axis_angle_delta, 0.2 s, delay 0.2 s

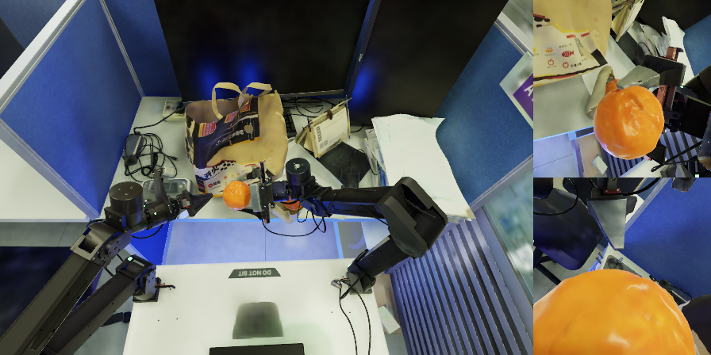R 204 43 171, -1 99 -17, 80 10 59, 73. L 169 136 214, 56 -75 -35, -32 -59 75, 87. Camera -193 -13 838, 56 -3 -83, -3 -100 2

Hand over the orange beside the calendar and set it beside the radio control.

right position: -0.1 0.1 0.9; rotation: 0.74 -0.61 0.28 1.8; gripper: 3.3
left position: -1.3 -1.1 0.3; rotation: -0.08 -0.43 -0.90 8.8; gripper: 8.7
